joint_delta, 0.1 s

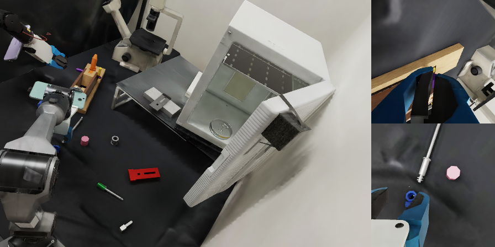R joints 40 78 -58 3 51 135, 252 -54 85, 30 23 -92, 60 -80 -1, 49. L joints 6 104 -83 -14 38 35, 541 236 92, 67 -13 -73, 69 46 55, 0. Camera -174 -509 867, 74 13 -66, 47 -80 37

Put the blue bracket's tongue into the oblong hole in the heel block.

R501498512502529491501
